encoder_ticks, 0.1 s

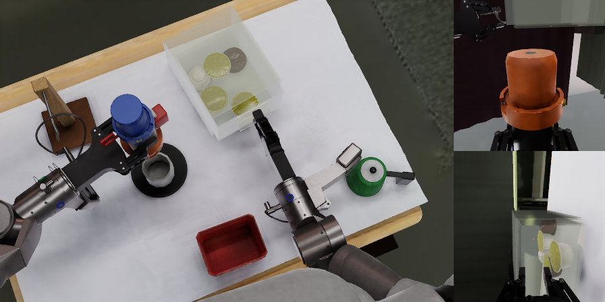R joints -20 16 -24 -83 105 -25 24, 407 -187 88, 99 1 -14, -14 -3 -99, 25. L joints -30 41 62 -73 128 27 45, 427 27 231, 26 -96 0, 96 26 0, 48. Camera 97 9 1214, 24 -10 -97, -39 -92 0
1818,2225,1773,1101,3245,1762,2320,25,1702,2511,2751,1214,3503,2355,2564,48

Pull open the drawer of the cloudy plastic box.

1813,2225,1773,1097,3244,1761,2320,10,1702,2511,2751,1214,3503,2355,2564,34
